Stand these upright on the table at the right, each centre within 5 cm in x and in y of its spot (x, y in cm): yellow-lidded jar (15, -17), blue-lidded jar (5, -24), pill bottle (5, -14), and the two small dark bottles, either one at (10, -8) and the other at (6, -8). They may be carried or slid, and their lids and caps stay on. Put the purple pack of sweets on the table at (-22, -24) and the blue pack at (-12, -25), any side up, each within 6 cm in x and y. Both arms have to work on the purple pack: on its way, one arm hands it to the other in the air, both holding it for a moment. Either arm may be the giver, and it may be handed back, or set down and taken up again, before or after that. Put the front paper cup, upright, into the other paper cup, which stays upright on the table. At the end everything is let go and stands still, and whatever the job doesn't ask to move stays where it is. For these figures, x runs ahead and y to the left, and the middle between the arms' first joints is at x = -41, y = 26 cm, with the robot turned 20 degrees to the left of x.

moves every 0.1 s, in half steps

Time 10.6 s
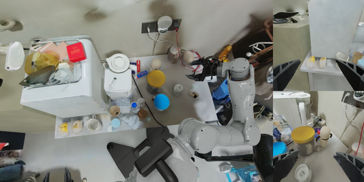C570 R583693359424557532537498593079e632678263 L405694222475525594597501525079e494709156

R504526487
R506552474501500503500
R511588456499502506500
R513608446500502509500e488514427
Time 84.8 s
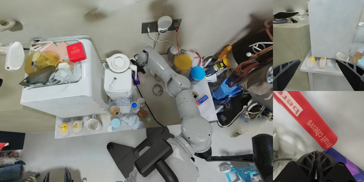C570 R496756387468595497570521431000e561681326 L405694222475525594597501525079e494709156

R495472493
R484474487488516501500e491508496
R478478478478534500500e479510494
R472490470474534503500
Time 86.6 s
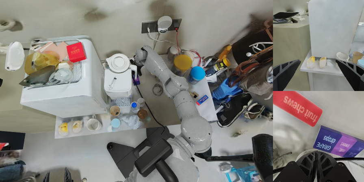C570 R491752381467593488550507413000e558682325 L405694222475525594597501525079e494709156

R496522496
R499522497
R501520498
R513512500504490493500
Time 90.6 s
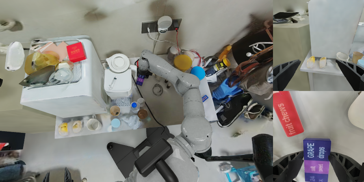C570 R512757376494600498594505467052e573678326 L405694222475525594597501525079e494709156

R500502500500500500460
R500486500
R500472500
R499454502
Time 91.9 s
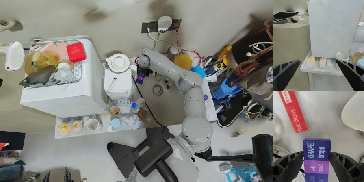C570 R512748376494600498594505467052e576674327 L405694222475525594597501525079e493709156

hold
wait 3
R504484500503498499490 L518504522496512500500
R509468500505496498490 L534510544493524501500
R516448499508496497490 L555514573488538501500e465464453
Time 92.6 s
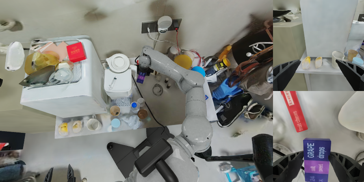C570 R514744376495600501595505469052e579673327 L410695228486528595599503514079e490707154

R521436499510496498490 L569520590486548502500e444452443
R522438491510506507490 L581526597482552500500
R523448480506514514490 L581524597484552501500
R530464466502524523490 L583518593486550502500
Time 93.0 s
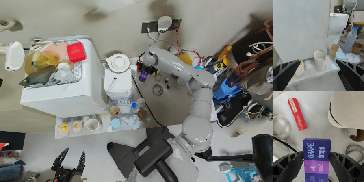C570 R518732373488599506592514463052e591668325 L425700247519539590597503478079e474699147

R531476455500534531490 L587514590486548502500e391452490
R541488454500530527490 L591508586485544504500e390446496
R544494453498524521490 L600510577482542504500
R543502459497516514490 L606502573487536504500
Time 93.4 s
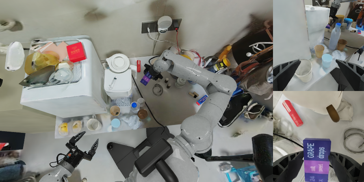C570 R524729364470595510578531445052e609662316 L443701265543548576587501450079e452690149

R546506467497508505490 L610496571486534506500
R542512465 L618492564486532506500
R542516465497502501490 L620490560487530509500
R541518467 L621488554489526508500
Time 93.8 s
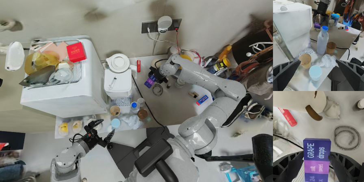C570 R531729359467594511575533443052e617663307 L466700278555557561575498434079e433683163

R544518466497500501490e532530454 L616486549488524510500
R549518460e530572437 L614480548491524509500
R554520460495502502490 L609478550494522508500e457508644
R549516460496502504490 L606482547495522506500e445442631
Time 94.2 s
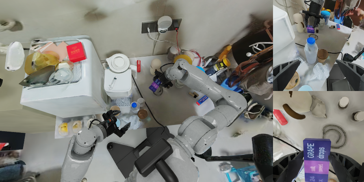C570 R539731352466594509575533443052e623674296 L489696288560564548565496424079e423685190

R551512461498502504490 L598490545493520510500
R552512459498502504490 L597500547495516511500
R553512462498502504490 L601506548497514510500
R553512462498500504490e523504431 L600522550505508507500
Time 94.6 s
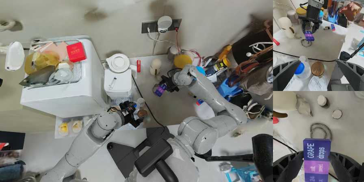C570 R549733344463592508575535443052e626682282 L510696298561568541557498418079e419675215

R554512460496500503490e525490432 L597534551512504504500
R549512464 L595550543517498497500e540542563
R538510472497502501490 L589560545522494496500e538544544
R521504486 L582582537527488496500
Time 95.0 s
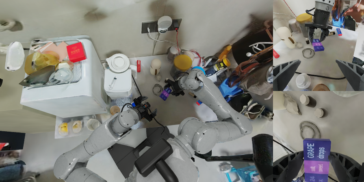C570 R557735338461592507574535443052e629682272 L528706310559559555561512422079e427684228

R509502496e513470496 L580592536533484492500
Re515464505 L580602529534482490496
R508504497 L577606530534480490500
R504502500 L563594521527484491500
